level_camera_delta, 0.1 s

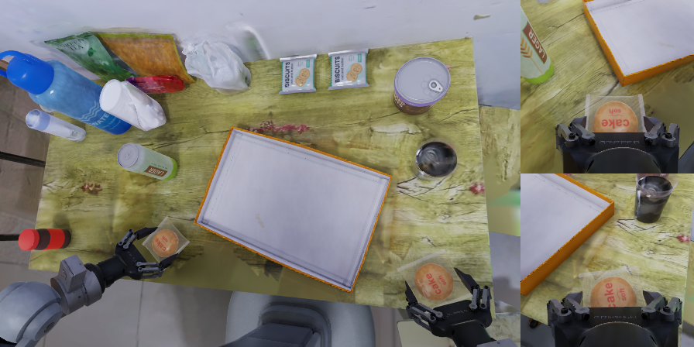R 142 681 -85, -18 82 54, 95 1 30, 90. L -430 677 -22, 39 83 40, 72 -1 -69, 85. Camera 719, -27 94 18, 96 28 0

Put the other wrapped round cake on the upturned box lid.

R466472525501487500498 L534461517502505499498
